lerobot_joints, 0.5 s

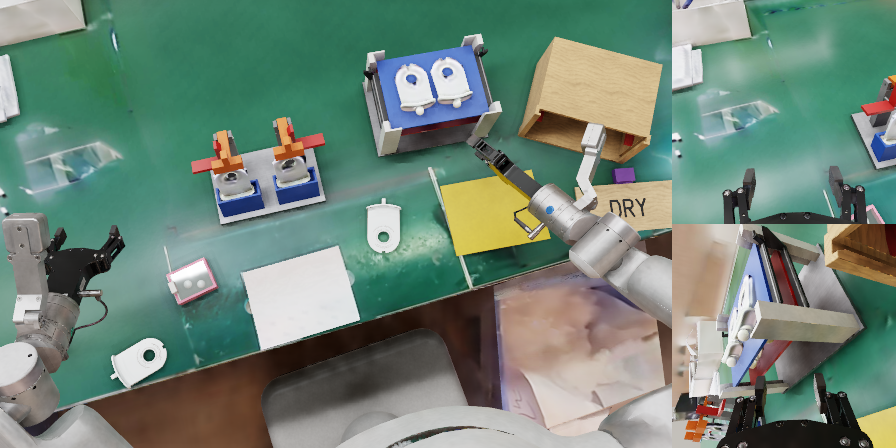R joints -23 58 -17 -101 121 -4 6, 432 -312 83, 88 28 -39, -25 -42 -87, 45. L joints 1 10 -23 -115 23 53 -58, 468 317 186, 77 -23 -59, -28 -96 0, 71. Camera 173 37 1036, 22 -8 -97, -33 -94 0
{"right_j1.pos": -22.5, "right_j2.pos": 58.3, "right_j3.pos": -16.8, "right_j4.pos": -100.6, "right_j5.pos": 120.6, "right_j6.pos": -4.0, "right_j7.pos": 6.0, "right_grip.pos": 64, "left_j1.pos": 1.4, "left_j2.pos": 10.4, "left_j3.pos": -23.2, "left_j4.pos": -115.0, "left_j5.pos": 22.8, "left_j6.pos": 53.2, "left_j7.pos": -58.1, "left_grip.pos": 100}

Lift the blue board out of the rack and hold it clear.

{"right_j1.pos": -20.1, "right_j2.pos": 42.0, "right_j3.pos": -20.1, "right_j4.pos": -99.8, "right_j5.pos": 117.8, "right_j6.pos": -15.8, "right_j7.pos": 12.0, "right_grip.pos": 65, "left_j1.pos": 1.4, "left_j2.pos": 10.4, "left_j3.pos": -23.2, "left_j4.pos": -115.0, "left_j5.pos": 22.8, "left_j6.pos": 53.2, "left_j7.pos": -58.1, "left_grip.pos": 100}
